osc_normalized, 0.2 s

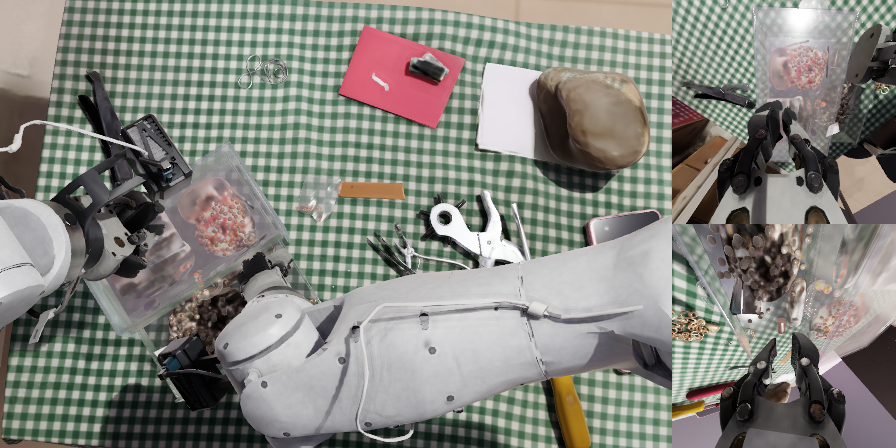R 301 59 62, 37 14 -92, 74 55 38, 20. L 342 186 104, 28 -32 -90, -76 -65 -1, 0. Camera 215 -13 941, 17 1 -99, 7 -100 0

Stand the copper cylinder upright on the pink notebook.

[-0.001, 0.005, -0.023, 0.000, 0.000, 0.000, 0.67, 0.000, -0.003, 0.000, 0.000, 0.000, 0.000, 1.00]
